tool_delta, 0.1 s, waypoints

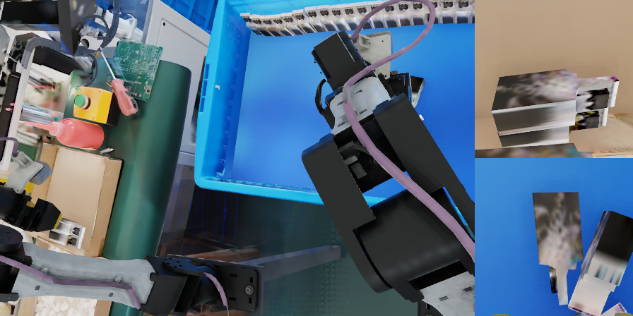R -119 766 217, 1 95 33, 100 -1 -1, 43. L -783 603 6, -4 97 -23, 96 -2 -27, 80. Camera 882, -47 87 14, 88 47 0

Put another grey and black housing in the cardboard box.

R505498509499500501501 L513498503501513501485
